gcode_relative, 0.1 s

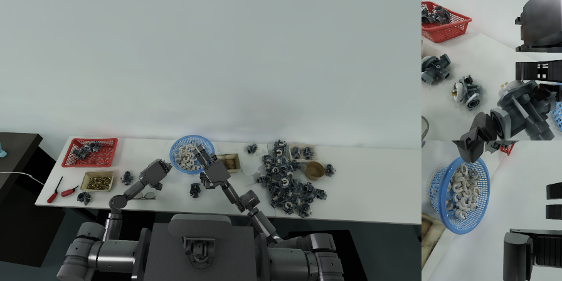R 468 35 265, 60 50 -62, -70 -5 -72, 105, tips -59 -37 150, -93 -156 147, -69 -175 144, -6 -90 64. L 476 309 118, 25 43 -87, 95 -29 13, 60, tips -58 71 136, -77 161 130, -30 129 117, -11 105 33. Camera -96 -32 1284, 57 3 -82, 4 -100 0

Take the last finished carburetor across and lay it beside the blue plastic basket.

T1 G91 G1 X0.0 Y0.0 Z0.0 A0.0 B0.0 C0.0 S107.0
T2 G91 G1 X0.0 Y0.0 Z0.0 A0.0 B0.0 C0.0 S44.3
